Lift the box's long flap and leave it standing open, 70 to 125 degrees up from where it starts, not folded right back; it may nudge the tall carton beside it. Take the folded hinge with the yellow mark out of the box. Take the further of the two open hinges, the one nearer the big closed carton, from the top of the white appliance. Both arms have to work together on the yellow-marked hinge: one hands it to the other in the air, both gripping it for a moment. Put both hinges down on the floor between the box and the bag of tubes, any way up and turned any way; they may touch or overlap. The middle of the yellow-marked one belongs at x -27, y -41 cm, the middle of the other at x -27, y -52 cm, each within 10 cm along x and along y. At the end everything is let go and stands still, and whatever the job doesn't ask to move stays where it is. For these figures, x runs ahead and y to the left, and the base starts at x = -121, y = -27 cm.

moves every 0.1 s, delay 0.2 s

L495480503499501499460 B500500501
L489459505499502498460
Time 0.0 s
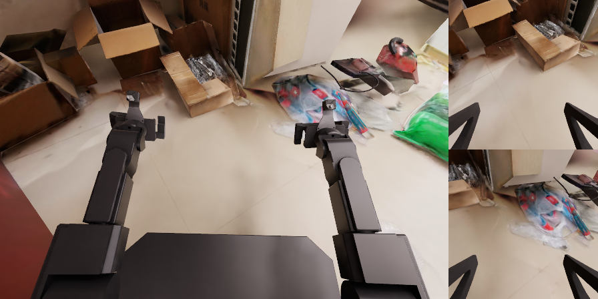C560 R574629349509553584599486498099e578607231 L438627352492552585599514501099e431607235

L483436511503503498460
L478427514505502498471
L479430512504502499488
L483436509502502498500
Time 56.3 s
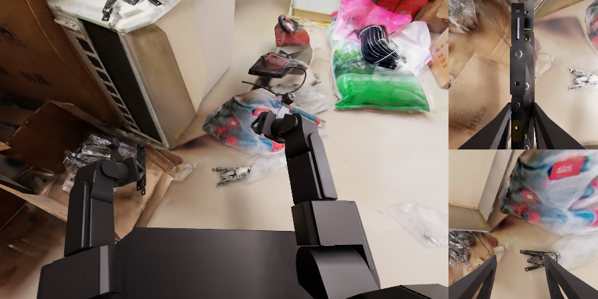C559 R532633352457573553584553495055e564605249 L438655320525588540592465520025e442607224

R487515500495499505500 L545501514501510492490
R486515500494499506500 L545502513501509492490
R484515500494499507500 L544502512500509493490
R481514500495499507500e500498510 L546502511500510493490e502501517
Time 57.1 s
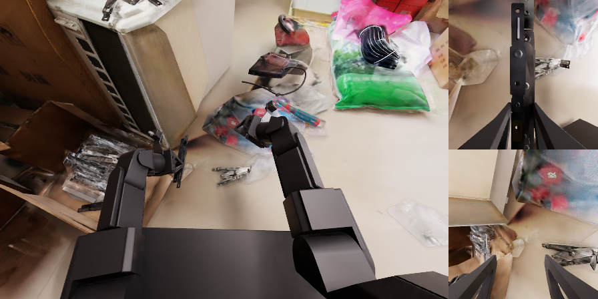C559 R519641353442569543573567489055e563603255 L469656328550581532586448497025e446607234

R485515498494499506500 L544501511500509493490
R487510500496500504500 L532501508500506495490
R489508500497500504500e503498509 L526501506500505496490e500499514
R490507500497500504500e506498508 L524502505500505496490e498499513
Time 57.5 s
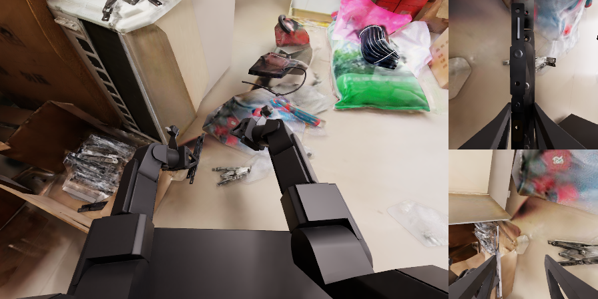C559 R515646352437568539569571487055e562602258 L481656331559577526581442488025e448607241

R493510498497498501500 L522502504500506498490
R500510500 L516500506501504498490
R500509499498500501500 L515500505501504498490
R499507499 L514500504500503498490
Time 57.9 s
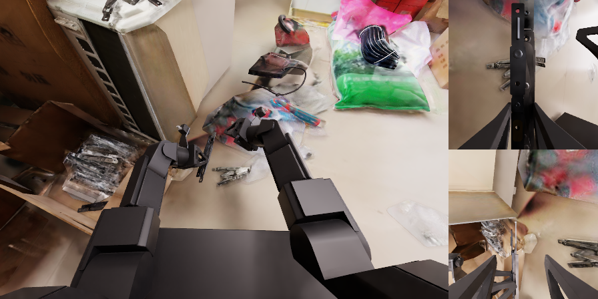C559 R510647353433565537564575485055e562601261 L489657333564574523577439484025e449606245

R499506500498500501500 L512500504500502498490
R498505501e507498507 L514499504501503498490e497499508
R497504501498500502500e508497508 L515499503501503498490e497499509
R500507499 L512500502501504499490
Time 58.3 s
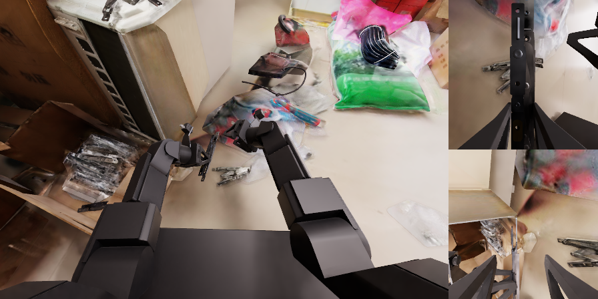C559 R509648353432564536562576483055e562601261 L492657334566572521575437482025e449605248

R503507499 L505500503
R502506499 L503500503
R502505499 L502499503
R502504499 L502499502
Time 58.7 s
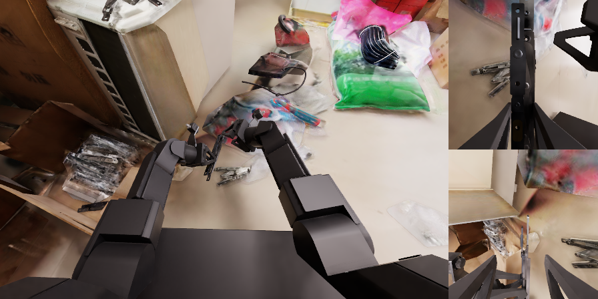C559 R508648353431563535562577483055e563600263 L496657334568571519573435480025e449605250

R502504500 L502499502
R502504500 L501499502
R502504500 L501499502
R502503500 L501499502
R502503500
R502503500
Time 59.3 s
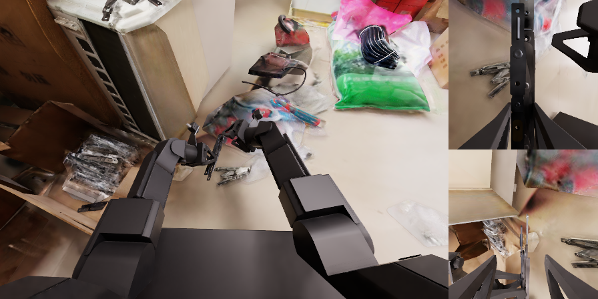C559 R508649353431563535562577483055e563600263 L496657334568571519573435479025e449605250

R502503500
R502503500
R502503500
R501502500
hold
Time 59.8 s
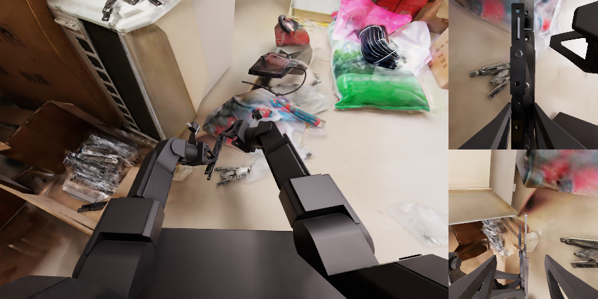C559 R508649353431564535562576483055e563600263 L497656335568571519573435479025e449605250

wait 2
R493507504
R487512506
R484514505
R485510500
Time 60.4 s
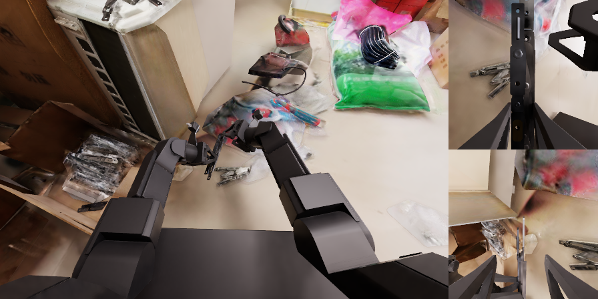C559 R509650354432564536563576483055e563599264 L497656335568571519573435479025e449605250

R484509498
R485508499
R486507500
R485505500e498495511
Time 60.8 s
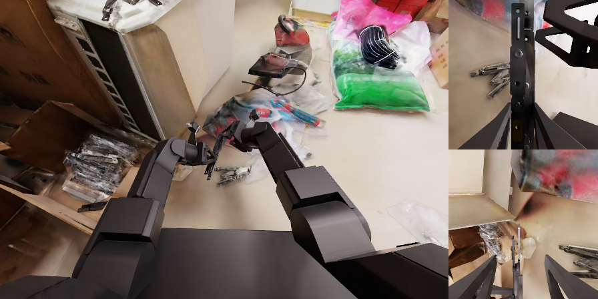C559 R506654356432565536563576482055e562597269 L497656335568571519573435479025e449605250

R485506500e498494512
R491508500
R493508500
R493506499
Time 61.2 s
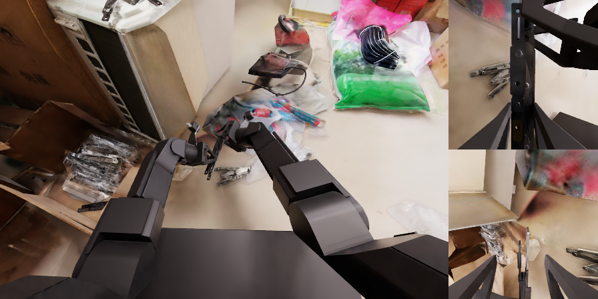C559 R502655357431564535562576483055e561595273 L496656335568571519573435479025e449605250

R493504498
R492501498
R491500498
R491499498
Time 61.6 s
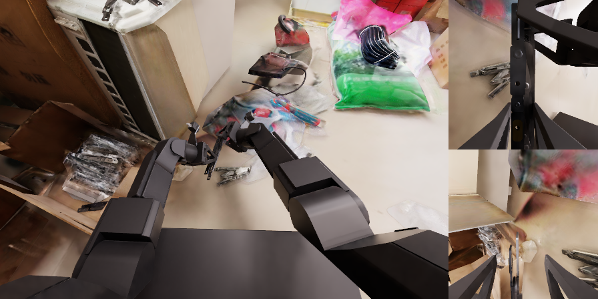C559 R503658357432565535563576482055e561594275 L496656335568571519573435479025e449605250

R491499498
R491499498
R491499498
R491499498
R493500498
R496500499
hold
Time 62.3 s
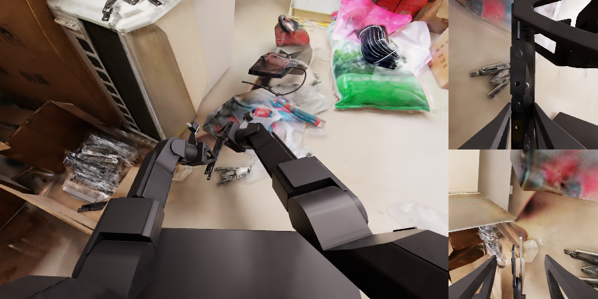C559 R502657357432564535562576482055e560594275 L496656335568571519573435479025e449605250

R500502499
R500502499
R500503499
R500502499
R500502499
hold
R500502499
hold
R500502499
R500502499500500500460
R500502499500500500460
R500503499500500500460
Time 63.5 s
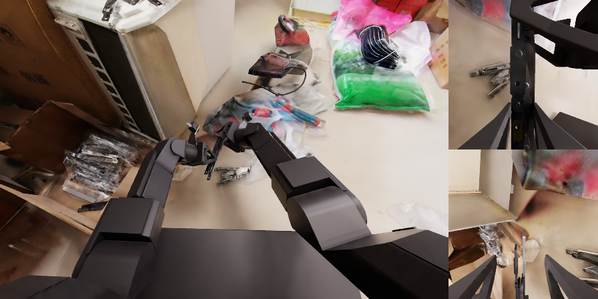C559 R501657357431564535562576482049e560594275 L497656335568571519573435479025e449605250

R500503499500500500479
R500502499500500500486
R499501500500500500486
R500502499500500500486
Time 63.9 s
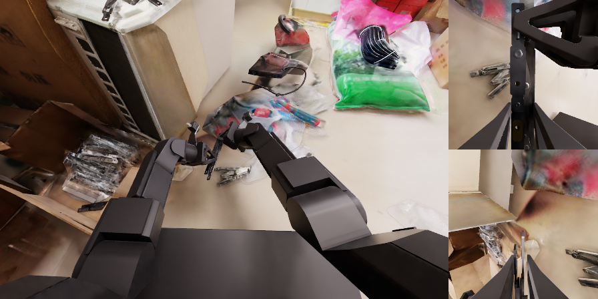C559 R501657357432564535562576482014e560594275 L496656335568571519573435479025e449605250

R499502499
hold
R500502499
hold
R499502499
R500502499
R500502499
R500502499
R500503499
R500502499
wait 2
R500503499
R500503499 L500502500500500500526
R500502499 L500502500500500500526
L500501500500500500524
L500501500500500500505
R500502499
R500502499
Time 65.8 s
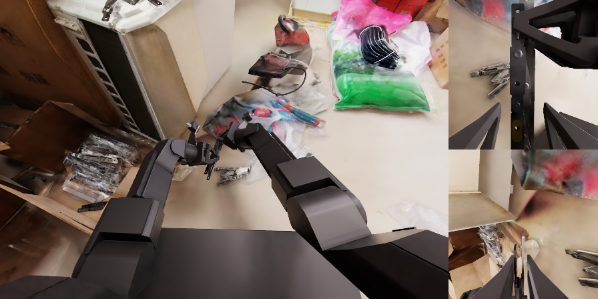C559 R501657357432564535562576482014e560594274 L496656335568571519573435479050e449605250

R500503499
R500503499
R500502499
R502511488499500497490 L493494497
R504521477498500494490 L486486495
R505527469498499493490 L479480496
R507529468498499493490 L472485495502498502500
R507524473499500493490 L470489496501497503500
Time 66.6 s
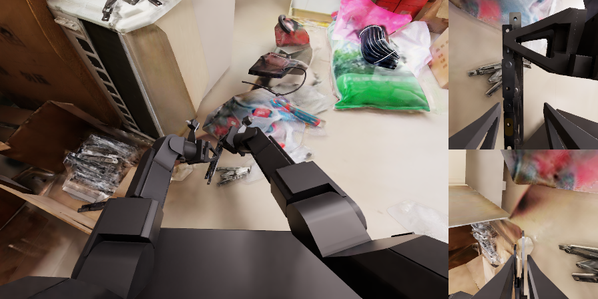C559 R501662352435569533566572480014e560596271 L496652334569570518572435478050e448605250

R508522475499500493490 L472489498501497502500
R509523474499500493490 L470490502503497503500e478499494
R511526472499500493490 L467494503503497504500e475497495
R511526472499500493490e509507486 L466499501502498506500
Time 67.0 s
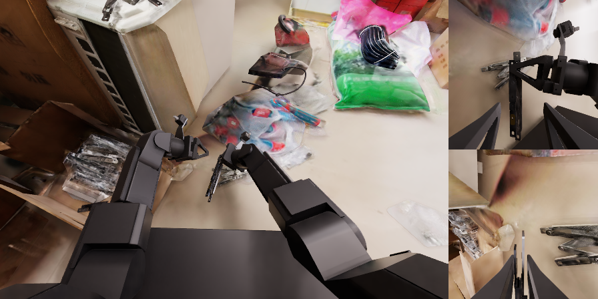C559 R502672341442576530573565478014e560600264 L486646335567571521574436479050e444605247

R510528480499500495490e506502498 L471498502502497504500
R508526489500498497490 L473496503503497503500
R507525493498500497490 L471496503503497504500
R507516497498501498490 L479498501501498503500e483497497
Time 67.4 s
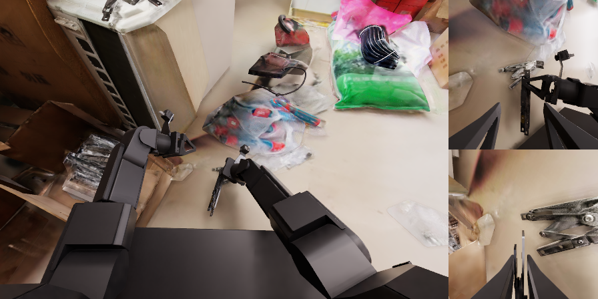C559 R504681332447580530578559479014e561601260 L476644337563574525578441479050e437604246

R500509501 L484499500501498502500e484497498
R496507504 L485500500501499503500
R496505506 L486499500
R498507503 L489499500501500502500
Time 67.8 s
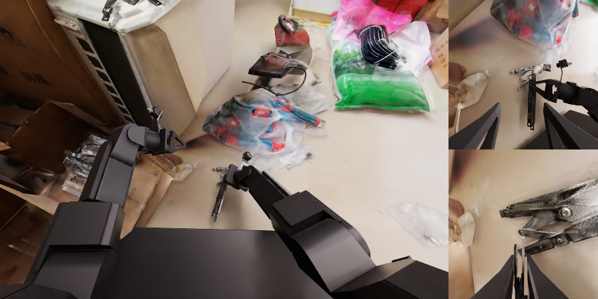C559 R507688329450581529579557477014e561600262 L468642339559575529580444481050e432602246

R500507501 L488499501
R499507501 L488499501501499502500
R498505503 L488499501
R498504503 L489499501502499502500
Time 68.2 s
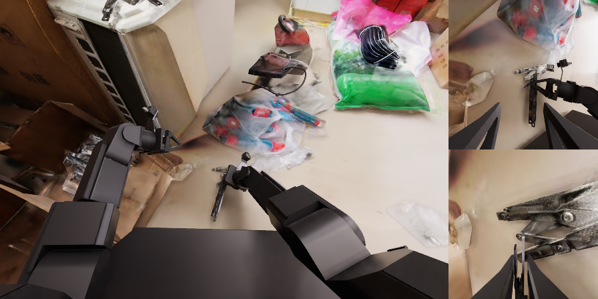C559 R506691330450581529579557477014e559598267 L465642339558576529581445481050e429601246

R498503503 L490499501
R499502502e497495510 L492499500e490498498
R499500502 L493500500e491498499
R500500502 L494501498
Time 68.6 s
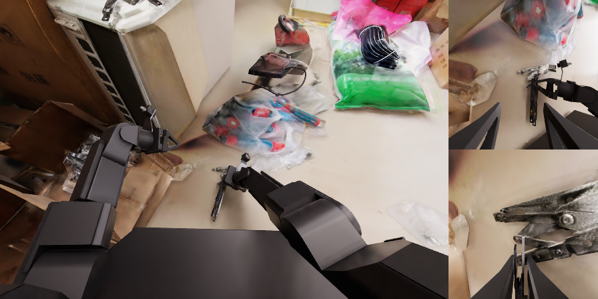C559 R506692330449581529578558476014e557596270 L463642339557576531582446481050e428601246

R502500504 L498501498
R502500504 L500501498
R502499504
R501498505
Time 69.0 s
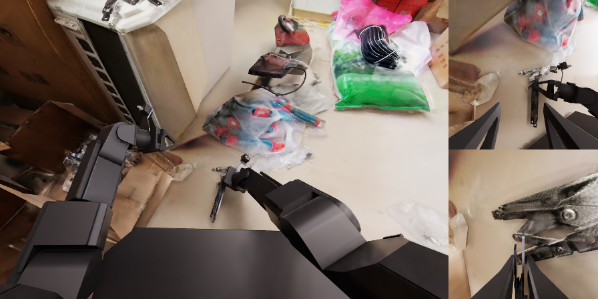C559 R506693329449581528578557476014e557596271 L461641340557576532582446481050e426600246

R501499504
R501500503
R501500503
R501500503 L499502499
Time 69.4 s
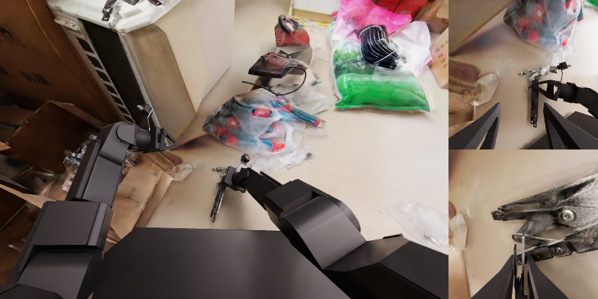C559 R506693329449581528579557476014e557596271 L462641340557576532582447481050e426600246

R501499504 L499502499
R500498505 L499502499
R501498505501499500526 L499502499
R501499504501500500526 L499503499
R502499505501500500522 L499503499
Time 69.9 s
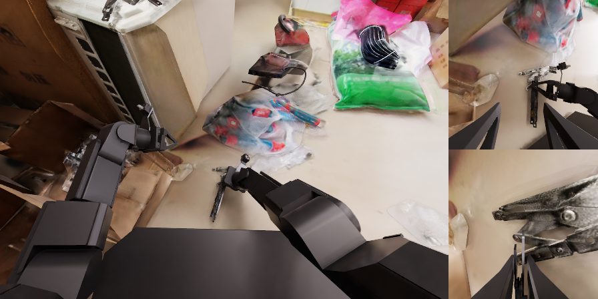C559 R506693329449581529578557476016e557596271 L462641340557576532582447480050e426600246

R504501503500500499505 L499502499
R504502502 L498503499
R504502502 L499502499
R504502502 L499503499
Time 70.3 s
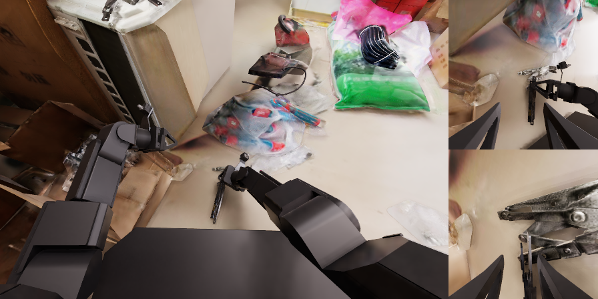C559 R505692330448580529578558478038e557596272 L462641340557576532582447480050e426600246

R504502501 L499502499
R504502501 L499502499
R511489503 L499502499
R519477503 L499503499
R523460504504500501500 L499503499
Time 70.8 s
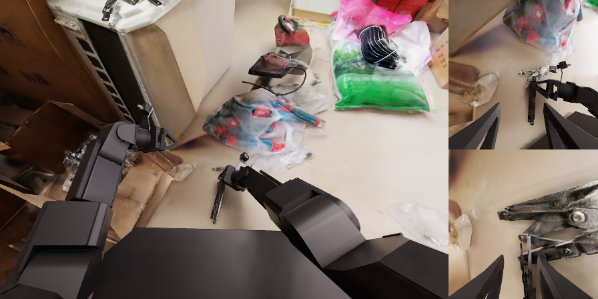C559 R505691330449582527579557476039e558596270 L462640340557576532582447480050e426600246

R526451506504501500500 L499503499
R518439513506500502500 L499503499
R513434514507499503500 L499503499
R511459510505500501500 L499503499
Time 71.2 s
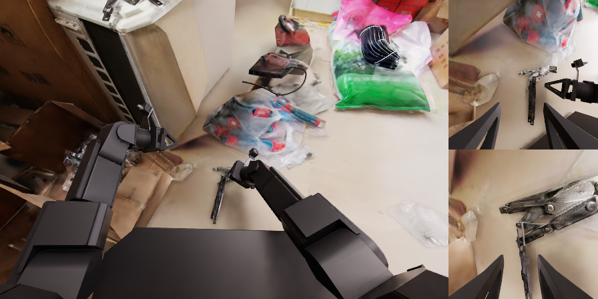C559 R513679329450583525580555474039e569602257 L462640340557576532582447480050e426600246

R510485504503501500500 L499503499
R506503498 L499503499
R507506497 L499503499
R507506497 L499503499
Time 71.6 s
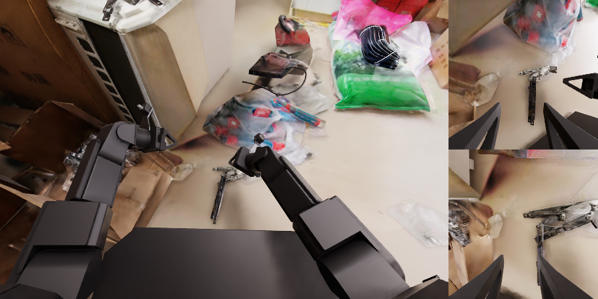C559 R514663333448580529578558479039e574602253 L462640340557576532582447480050e426600246

R507505497 L499502499
R506505497 L500502499
R507506497 L500502499
R507506497 L500502499
R506505497
R506505497
R506505497
R507506497
R507506497
R506506497
R506505497
R506504498
R505504498
R505504499
R505504499
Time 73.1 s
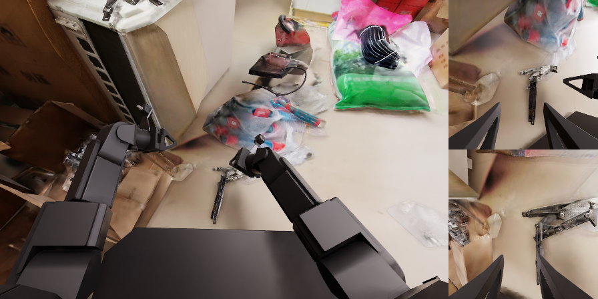C559 R515664332448580529578558478039e574603253 L461641340557576532582447480050e426600246

R505503499
R505503499
R505503499
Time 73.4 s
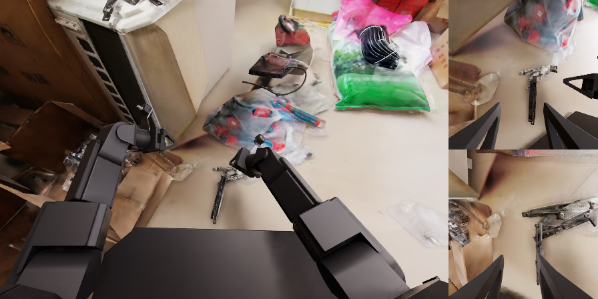C559 R515664332448580529578558478039e574603253 L461641340557576532582447480050e426600246

done
